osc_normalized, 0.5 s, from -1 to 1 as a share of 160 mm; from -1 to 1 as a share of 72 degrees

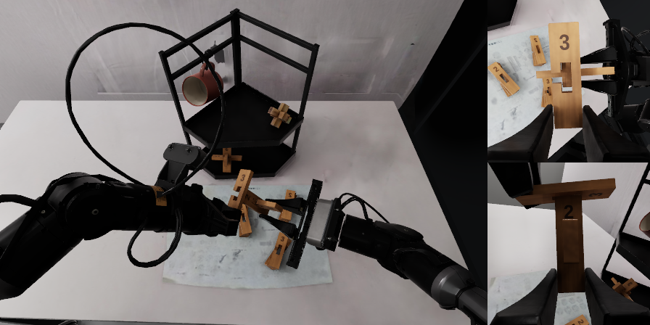R 234 -39 231, 39 91 -15, 90 -34 26, 24. L 201 36 290, 29 -65 -70, -49 -73 48, 25. Camera 10 2 715, 57 2 -82, 2 -100 -1

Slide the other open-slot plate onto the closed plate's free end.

[0.000, 0.000, 0.000, 0.000, 0.000, 0.000, 0.77, 0.001, -0.001, -0.003, 0.000, 0.000, 0.000, 0.76]
